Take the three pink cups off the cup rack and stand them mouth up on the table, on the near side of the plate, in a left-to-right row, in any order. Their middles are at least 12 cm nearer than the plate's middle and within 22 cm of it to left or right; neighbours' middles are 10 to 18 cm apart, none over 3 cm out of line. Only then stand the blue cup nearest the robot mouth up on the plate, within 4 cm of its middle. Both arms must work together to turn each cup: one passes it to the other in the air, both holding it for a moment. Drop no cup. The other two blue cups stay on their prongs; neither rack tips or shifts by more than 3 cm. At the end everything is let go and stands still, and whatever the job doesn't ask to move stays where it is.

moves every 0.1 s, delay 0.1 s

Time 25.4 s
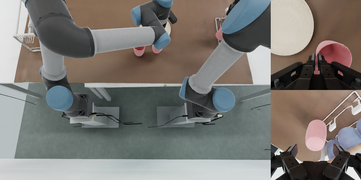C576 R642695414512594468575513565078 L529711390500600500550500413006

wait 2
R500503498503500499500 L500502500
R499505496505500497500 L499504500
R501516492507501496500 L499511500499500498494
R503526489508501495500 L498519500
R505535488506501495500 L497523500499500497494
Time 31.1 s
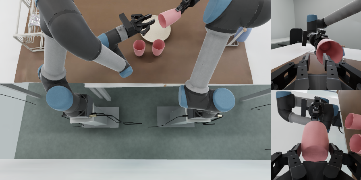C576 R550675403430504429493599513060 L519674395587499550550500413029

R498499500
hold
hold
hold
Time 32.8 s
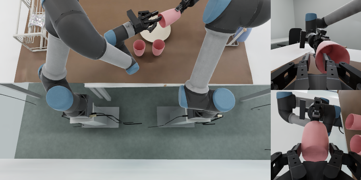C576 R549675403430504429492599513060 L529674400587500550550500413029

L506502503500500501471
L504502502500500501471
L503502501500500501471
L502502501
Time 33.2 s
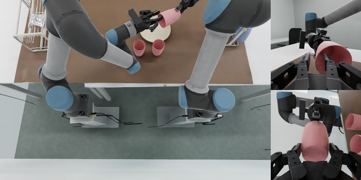C576 R549675403430504429492599513060 L530674401587500550550500413025

L502501501500500500479
L501501500500500500493
L501501500500500500493
L500501500500500500493
hold
R499499500500500500525
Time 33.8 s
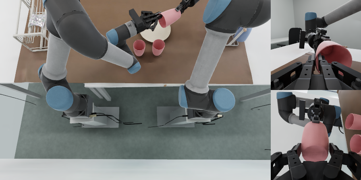C576 R550675403430504429493599513060 L531674401587500550550501413007

R499499500500500500525
R506499504500500500525
R512500507500500500525
R524500512501500500519 L500501500499500501494
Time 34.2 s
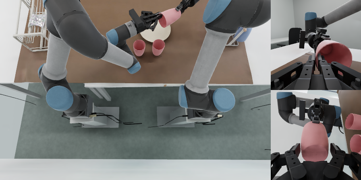C576 R550675403430504429493599513074 L531674401587500550550501413005

R535501516502501500500 L501501500498500502495
R554503515508505500500 L507506498494500510495
R569504512514509499500 L513510496490500517495
R586506506522514498500 L522517493484500529495
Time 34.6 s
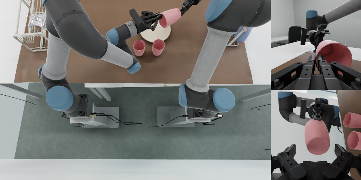C576 R557675406429506430493599515085 L531675401587504550550500413005

R599506500528518497500 L529523490479500538495
R607507496532521497500 L534527487474500545495
R612507493534523497500 L536529485472500549495
R614507492536523496500 L537530484471499552495
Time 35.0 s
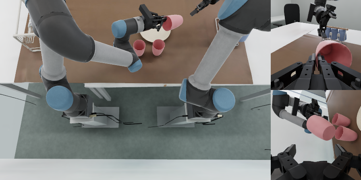C576 R580676407420520443498593536085 L539681400581536547550500413005

R615507491536524496500 L537530483470500554495
R616507491537524496500 L538536482469500556495
R616507491537524496500 L539542482467500558495
R616506491537524496500 L538550481467500559495
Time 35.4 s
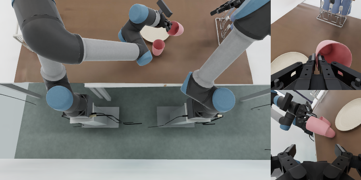C576 R607677406412536469510578562085 L547689397560572535550500413005

R617506491537524496500 L538559481467500559495
R617506490537524496500 L533560482470500554495
R617506490537524496500 L528559483473500547495
R617518490536524496500 L520548486480499536495
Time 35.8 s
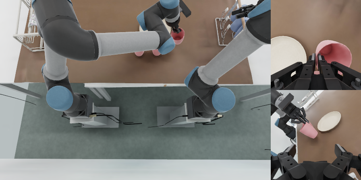C576 R635679404410543499526556579085 L556701394526595515550500413005

R617530490536524496500 L512535489486499525495
R611553491534523496500 L506521493492500514495
R604573492532521496500 L503512496496500507495
R584581493526517497500 L502506498498500503495
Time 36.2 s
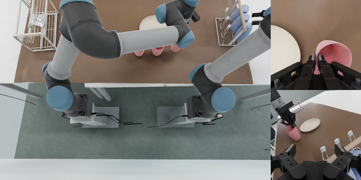C576 R662685402414541529543530585085 L560710392502600501550501414005

R566584494521514498500 L501502498
R544569495514509499500 L501501499
R527554497508506500500
R515536498504503500500
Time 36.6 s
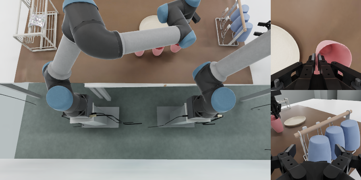C576 R679703401419536547554513583085 L560712391500600500550501414005

R507522499
R504513499
R502508499
R501505499
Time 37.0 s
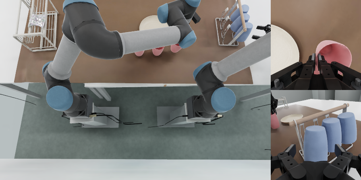C576 R682709401420535549556511582085 L560712391500600500550500414005

R501504499
R501503499
R501502500
hold
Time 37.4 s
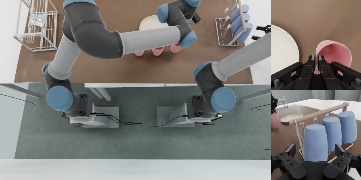C576 R682710401420535549556511582085 L560712391500600500550500414005

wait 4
R498501502500499499500 L500501500
R496502503500497499500 L500503500
R487507509500496499500 L499511500499500498495
R478511514500495499500 L498518500498500497495
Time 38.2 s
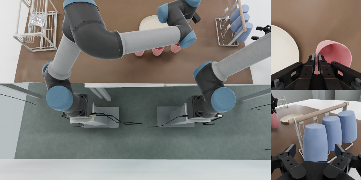C576 R682710401420535549555511583085 L560712391500600500550500414005

R471514518500496499500 L497523500497500496495
R466515519 L497526500497500496495
R470513516 L497522501498500497495
R476510513 L497518501498500498495
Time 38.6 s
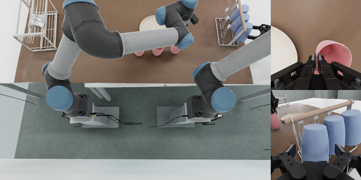C576 R676713405419535546553510584085 L560716391503600499550497414005

R483506509 L497512501
R489503506 L497508500
R493501503500500500460 L498505500499500500524
R495500502500500500460 L498504500500500500524
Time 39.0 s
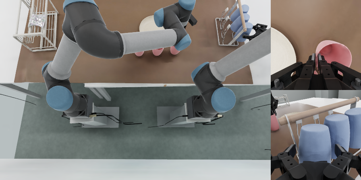C576 R672715407419535546552510585085 L560719391505600498550496414005

R497499501500500500460 L498503500500500500524
R498499501500500500460 L498502500500500500524
R499499500500500499460 L499501500500500500518
R499499500500500500460
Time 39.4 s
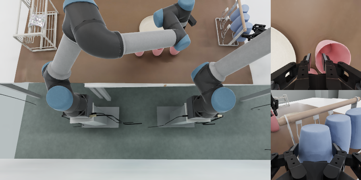C576 R671716407419535546552510585070 L560720391505600497550495414027

R500500500500500500460
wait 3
R502496499 L501495500
R503491499 L501491500
R505471498 L501477500
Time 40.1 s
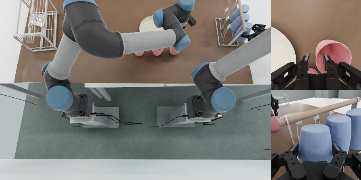C576 R671715407419535546552511585070 L559720391505600497550495414029

R506451497 L501464500
R505428500 L496454501503500495500
R503410503 L492448502505500490500
R500408505 L480448503512500479500
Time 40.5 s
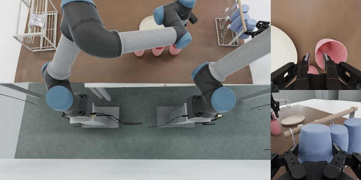C576 R671705407418535546552511585070 L559714391505600498550495414029

R497411506499501499490 L469450504518499469500
R481429504494505500490 L458452505524499460500
R467446502490510501490 L450452505528499454500
R442465499481518503490 L445452505531498450500
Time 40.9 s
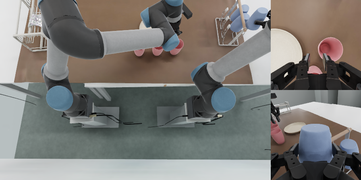C576 R670685408419536547553512584070 L553702392527596510549495413029

R422479497474524505490 L441451505532498448500
R405489496469529506490 L439450504533498446500
R395494495466533507490 L436448504534498444500
R389497494464535507490 L434447504534498443500
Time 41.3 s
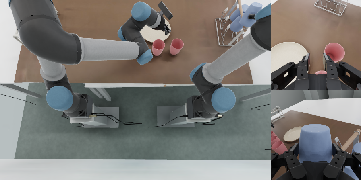C576 R654678408427543552566529569070 L543693394560574531549497413029

R386498493463536507490 L431445503535498442500
R382498492462537508490 L433448502533498445500
R377498491460539508490 L436452501531499449500
R372498490459541508490 L445461499526499458500
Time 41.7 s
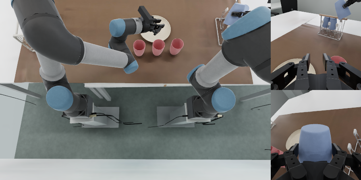C576 R631678407438555556578547541070 L532683395581538545549498413029

R366498490457543509490 L454469498521499467500
R360497489455545509490 L467480497514499478500
R354497488453548509490 L480489498508500487500
R348496487451550509490 L489495499504500494500
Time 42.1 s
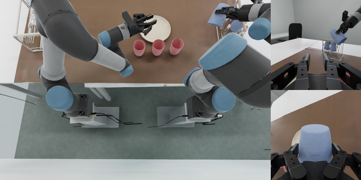C576 R609678405447567552582557510070 L521675395587505550550500413029

R342495487450552509490 L495499499502500497500
R338494486449554509490 L498500500
R335493486448555508490
R343492486451553507490
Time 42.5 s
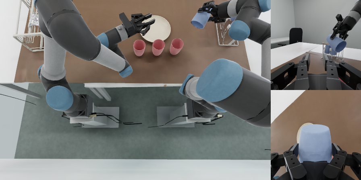C576 R586678404455578543577558474070 L519674395587500550550500413029

R351491487454550506490
R371492488462544504490
R393493490469536503490
R419495491477527502490
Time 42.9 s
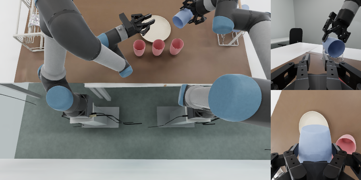C576 R561677402462587530561548437070 L519674395587500550550500413029

R446496494485518501490
R470498497492510500490
R485499499496505500490
R494500500498503499490
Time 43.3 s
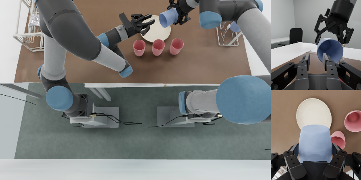C576 R545676400465591523548538421070 L519674395587500550550500413029

R497500501
hold
hold
hold
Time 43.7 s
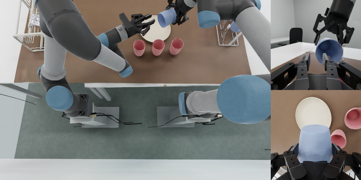C576 R544676400467592522546536419070 L519674395587500550550500413029

hold
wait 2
L502499501
L505500502500500501500
L515500508
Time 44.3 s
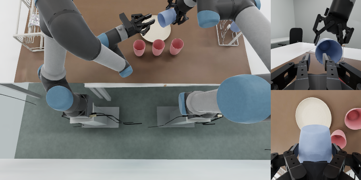C576 R544676400467592522547536419070 L519674395587500550550500413029

L524501513
L531501517
L534502519
L528503515
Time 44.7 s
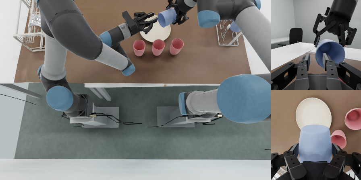C576 R544676400467592522547536419070 L524674398587500550550501413029

L522503511
L514503507
L509504504
L505504502499500501471
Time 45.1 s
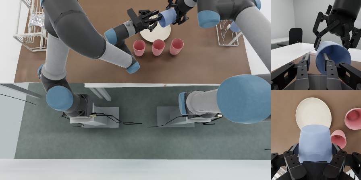C576 R544676400467592522547536419070 L529673401587500550550501413029

L503504501499500501471
L502504500499500501471
L502503500
L502503500499500501479
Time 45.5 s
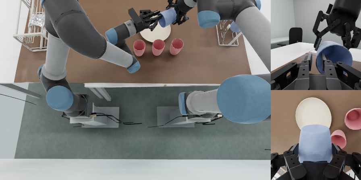C576 R544676400467592522547536419070 L530674401587501550550500413014

L501502500499500500493
L500502500499500500494
L500501500500500500494
L500501500500500500494
R500499500500500501515
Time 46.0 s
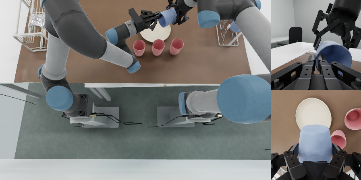C576 R544676400467592522547536419070 L530674401587501550550500413006

R500499499500500501515
R503490497500500501515
R506482495500500500515
R514469492500500500511
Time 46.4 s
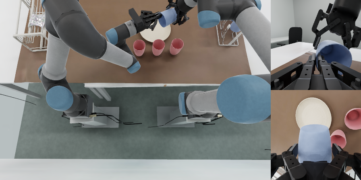C576 R544676399466592522546536419079 L530674401587501550550500413005

R521458491
R540457493 L500501502499500502495
R557459495 L500502504498500504495
R578468498 L499508512492500514495
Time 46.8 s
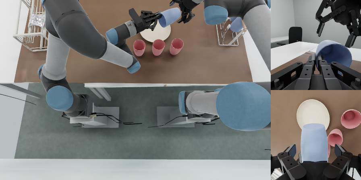C576 R549668398466592522546536419084 L530675401587502550550500413005

R594476501 L499512519487500523495
R602482503 L498518529481500534495
R606486504 L497523535476500542495
R595489504 L495526540473500547495
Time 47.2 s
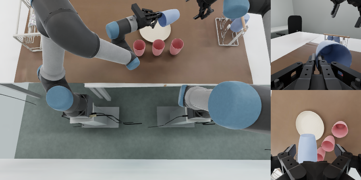C576 R569661398466592522546536419084 L531678406584522549550500413005

R583491504 L494527542471500550495
R560493502 L492529543470500553495
R542495502 L491530544469500555495
R525496501 L491539545467500557495
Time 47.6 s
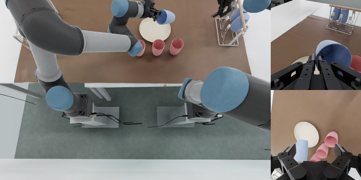C576 R589659399466591522546537419084 L531686415569560540550500414005

R515498501 L490547547466500559495
R508499501 L489556546466500558495
R505499501 L488564544467500557495
R503499501 L488562537471500550495
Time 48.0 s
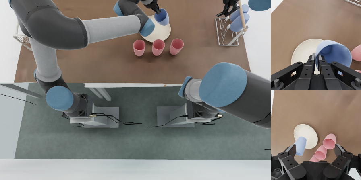C576 R593659399466591522546537419084 L531695425540589523550500414005

R503499501 L489557530476501542495
R502500501 L490543521483501530495
L493528512489501518495
L495516507494500509495
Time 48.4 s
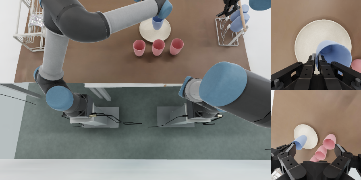C576 R594658399466591522546537419084 L528709432506600503550500413005

L497508504497500504495
L498504502
L499501502
hold
